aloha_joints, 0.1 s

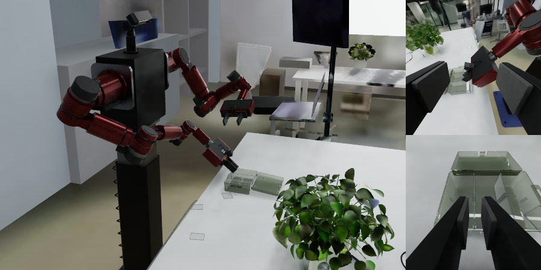R joints 144 -122 -10 40 10 -70 -85, 474 18 68, 76 2 -65, 3 -100 0, 14. L joints -115 -76 117 -106 -80 73 57, 421 151 240, 0 -93 -36, -99 6 -15, 58. Camera 946 -1676 866, -32 88 -34, 94 34 0
[-2.009, -1.319, 2.049, -1.842, -1.401, 1.278, 0.997, 0.74, 2.510, -2.125, -0.182, 0.706, 0.174, -1.229, -1.484, 0.18]

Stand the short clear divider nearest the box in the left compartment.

[-2.009, -1.319, 2.049, -1.842, -1.401, 1.278, 0.997, 0.74, 2.520, -1.996, -0.099, 0.976, 0.133, -1.342, -1.546, 0.70]
